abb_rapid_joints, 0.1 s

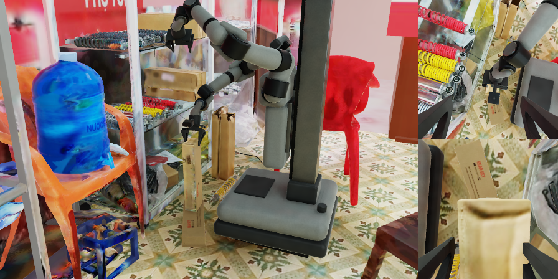R joints -67 31 -79 -104 29 42 -40, 382 39 394, -6 37 -93, 99 11 -2, 62. L joints -102 59 -51 -99 53 56 -75, 406 83 836, 15 -59 -79, -97 -25 0, 68. Camera -362 1679 1071, 35 -87 -34, -93 -37 0
T_ROB_R: MoveAbsJ [-66.7,30.6,-79.5,-103.6,28.7,41.6,-39.6], vmax, fine, tool0;
T_ROB_R: g_MoveTo 62.1;
T_ROB_L: MoveAbsJ [-102.4,59.0,-50.9,-99.4,53.3,55.7,-75.4], vmax, fine, tool0;
T_ROB_L: g_MoveTo 68.4;

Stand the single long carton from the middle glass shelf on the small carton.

T_ROB_R: MoveAbsJ [-66.0,30.2,-79.7,-102.9,27.9,41.0,-38.9], vmax, fine, tool0;
T_ROB_R: g_MoveTo 22.3;
T_ROB_L: g_MoveTo 70.2;
